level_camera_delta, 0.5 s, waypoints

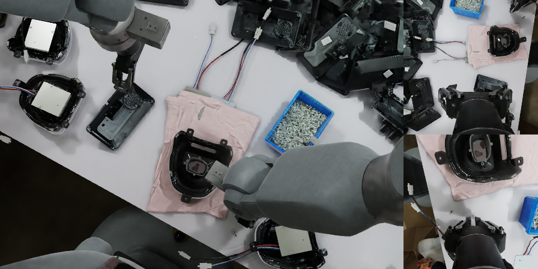R 122 939 26, 15 98 -9, 55 0 83, 12. L -119 788 310, 7 100 2, -36 5 -93, 101. Camera 950, 0 98 21, 100 0 0

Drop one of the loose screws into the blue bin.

R500501500500500500488 L500499501500500500501
